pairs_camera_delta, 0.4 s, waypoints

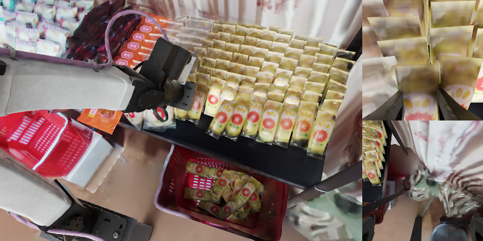R 445 5 203, 26 1 97, 95 20 -25, 90. L 11 -76 615, 36 -11 93, 90 31 -31, 30. Camera 1022, -15 -45 -88

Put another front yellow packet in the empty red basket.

R: position x=+0 y=+0 z=+0 | L: position x=-1 y=-6 z=-14 rotation rx=+6.9 ry=+2.0 rz=-2.2 grip=-2
